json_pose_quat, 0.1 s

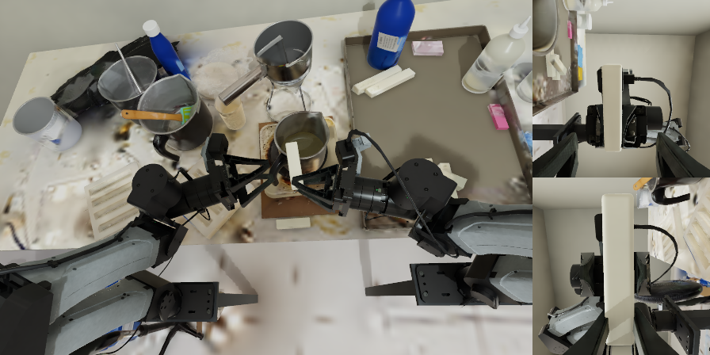R 179 2 242, 29 96 -3, -2 -2 -100, 18. L 205 66 247, 23 -97 -1, 2 -1 100, 59. Camera -8 8 727, 39 10 -92, -5 -99 -14
{"right": {"position": [0.179, 0.002, 0.242], "rotation": [0.691, -0.708, 0.109, -0.101], "gripper": 0.018}, "left": {"position": [0.205, 0.066, 0.247], "rotation": [0.699, 0.706, 0.087, 0.076], "gripper": 0.059}}

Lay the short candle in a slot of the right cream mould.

{"right": {"gripper": 0.003}, "left": {"position": [0.208, 0.060, 0.246], "rotation": [0.700, 0.705, 0.086, 0.078], "gripper": 0.058}}
